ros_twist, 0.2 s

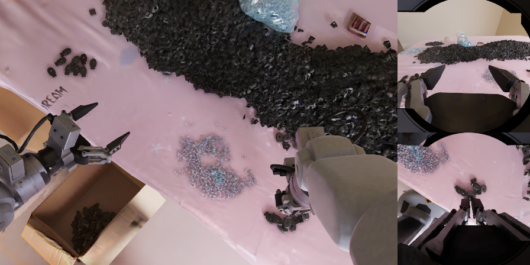R 486 -181 62, 2 2 -100, 61 -79 -1, 7. L 420 216 152, 96 -15 -25, -15 -99 1, 98. Camera 189 -161 953, 35 24 -91, 57 -82 0

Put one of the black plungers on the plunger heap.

right_twist: {linear: {x: 0.137, y: 0.218, z: -0.001}, angular: {x: 0.33, y: -0.32, z: 0.46}}
right_gripper: {position: 0.000}
left_twist: {linear: {x: 0.000, y: 0.000, z: 0.000}, angular: {x: 0.00, y: 0.00, z: 0.00}}
left_gripper: {position: 0.098}
